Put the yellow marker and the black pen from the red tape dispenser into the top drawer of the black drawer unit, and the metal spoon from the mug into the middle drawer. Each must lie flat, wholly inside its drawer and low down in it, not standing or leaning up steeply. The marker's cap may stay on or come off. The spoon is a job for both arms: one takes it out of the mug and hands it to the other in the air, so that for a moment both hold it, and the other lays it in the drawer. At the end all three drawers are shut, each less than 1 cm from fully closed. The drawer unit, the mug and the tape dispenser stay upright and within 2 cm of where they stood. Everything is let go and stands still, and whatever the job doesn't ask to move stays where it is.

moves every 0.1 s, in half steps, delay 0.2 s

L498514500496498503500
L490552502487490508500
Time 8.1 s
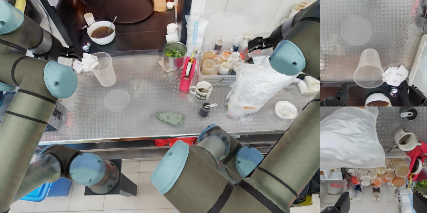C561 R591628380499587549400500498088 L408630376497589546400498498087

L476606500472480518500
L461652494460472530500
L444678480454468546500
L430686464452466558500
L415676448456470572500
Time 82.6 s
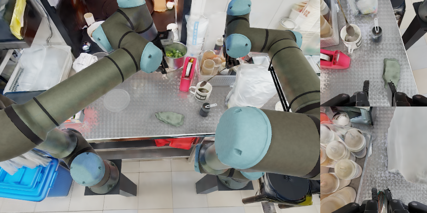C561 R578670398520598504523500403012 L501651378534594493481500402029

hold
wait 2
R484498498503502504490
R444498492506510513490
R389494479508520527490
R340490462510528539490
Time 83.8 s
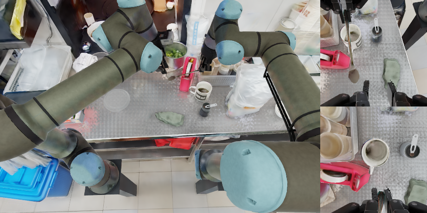C561 R539665388487599509496509400012 L501651378534594493481500402029

R415478450492516524490
R464490475496506511490
R491500493
hold
hold
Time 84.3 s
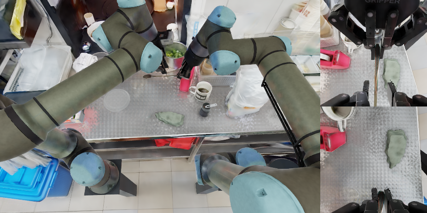C561 R516659376466594507481500402012 L501651378534594493481500402029

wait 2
L506510499
L508518499500502500500
L510526498
L508524501
L508518499
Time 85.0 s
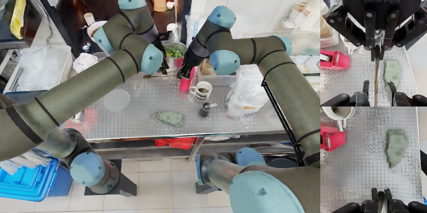C561 R516660376466594506481500402012 L502652378534594493481500402029

L508516499500502500500
L508516499
L506518499
L506516499
L504514499
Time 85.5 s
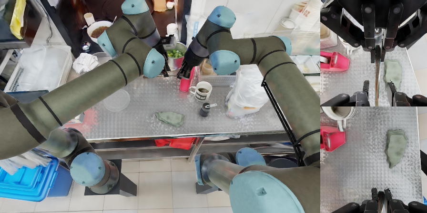C561 R516660376466594506481500402012 L504657378534594493479500402029

L506512499
L504512499
L504512499
L502510500
L504510499
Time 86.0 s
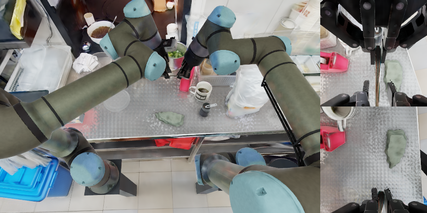C561 R516660376466594506481500402012 L505659378534594493479500402029

L504510499
L504510499
L502508500
L502506500
L502506500
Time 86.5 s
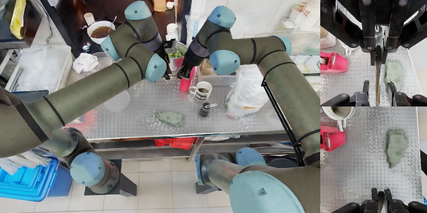C561 R516660376466594506481500402012 L505661378534594493479500402029

L502506500
L502508500
L502508500
L502508500
L502508500
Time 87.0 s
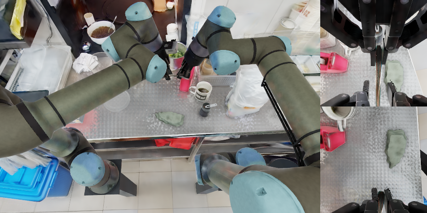C561 R516660376466594506481500402012 L505662378534594493479500402029

L502508500
L502508500
L502506500
L502504500500502502470
L502502500500502502470
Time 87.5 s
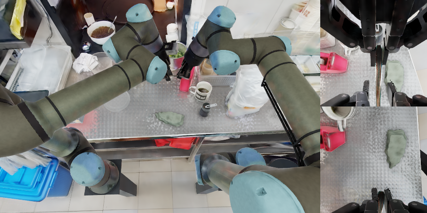C561 R516660376466594506481500402012 L506663378534594493479500402029

L500502500500500500472
L500500500500500500488
L500500500500500500488
L500500500500500500488
hold
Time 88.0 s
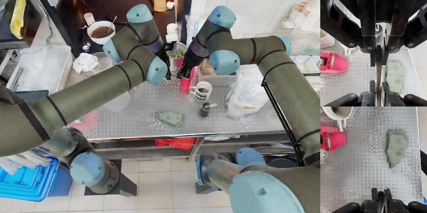C561 R516660376466594506481500402012 L506663378533594493479500402012

hold
hold
hold
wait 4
R500500500500500500518
R500500500500500500518
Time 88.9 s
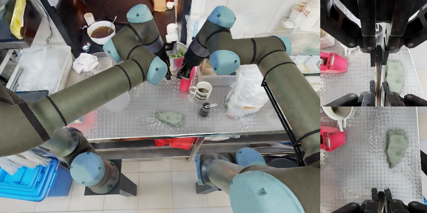C561 R516660376466594506481500402012 L506663378534594493479500402012

R500500500500500500518
R502500500500500498511
hold
hold
hold
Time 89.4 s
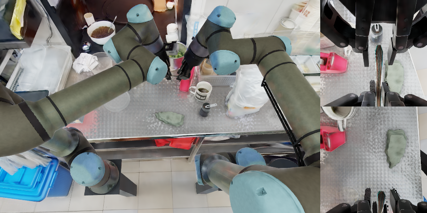C561 R516660376466594506481500402030 L506663378534594493479500402012

hold
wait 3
R504490499500502500540
R508478499500500500540
R510474498500500500540
R510472498502500500540
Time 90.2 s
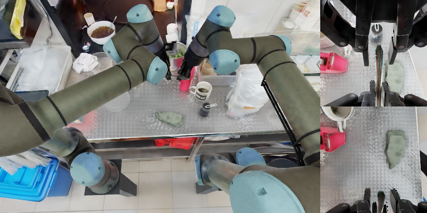C561 R516659375467594506481499402037 L506663378534594493479500402012

R510472498502500502533
R510466498502500502521
R510468498500500500509
R510468498
R512468498
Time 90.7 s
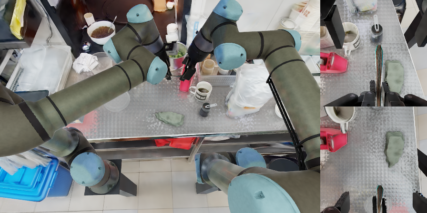C561 R518653375466594506481500402088 L506663378534594493479500402012

R508478499
R504488499
hold
hold
hold
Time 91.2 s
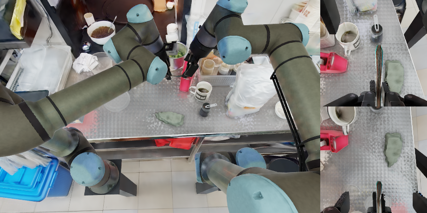C561 R520648375467594506480500402088 L506663378534594493479500402012

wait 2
L490502504
L464508516500500502490
L424518532
L383526542501502504490
L347534546501502504490
L320540542501500506490
L296544532
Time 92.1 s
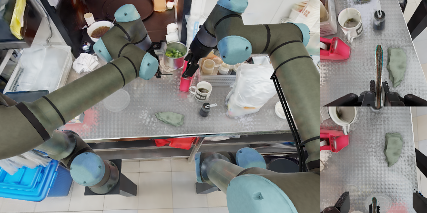C561 R520648375467594507480500402088 L491667384532595493479500402012

L282546514498500502490
L274548492
L279548470496502499490
L289546448
L305542431497500494490
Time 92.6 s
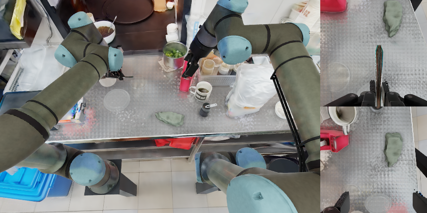C561 R520648375467594507480500402088 L443677388530595493479499402012

L328538419499498494490
L353534413499498492490
L382530415499500494490
L407524425501500494490
L436518441501500494490
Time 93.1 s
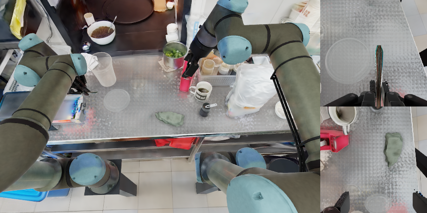C561 R520648375467594507480500402088 L405686373533594492479499402012

L464510463
L485504484
L497502496
hold
hold
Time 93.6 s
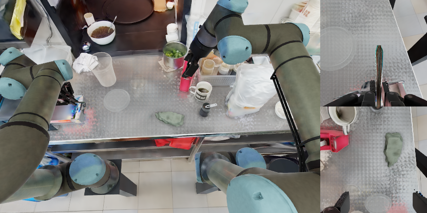C561 R520648375467594507480500402088 L391689361536593492479500402012

hold
L498512500
L496524499500500498490
L494532499
L494532499499500496490
L492532501
L490532500
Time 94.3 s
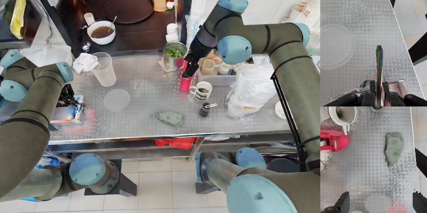C561 R520648375467594507480500402088 L390693361537593492479500402012

L490532500500500498490
L492524499
L484518498
L477514497
L469514499501500504490
